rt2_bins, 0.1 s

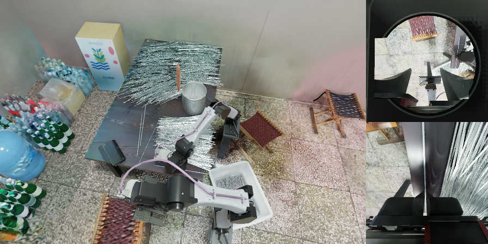R 255 75 509, 29 0 -96, 3 -100 1, 2. L 281 348 805, 49 -2 -87, -1 -100 2, 87. Camera 148 500 1594, 12 -56 -82, -98 -21 0

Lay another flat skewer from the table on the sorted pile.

0 129 129 136 129 128 128 255 128 128 128 128 128 128 0
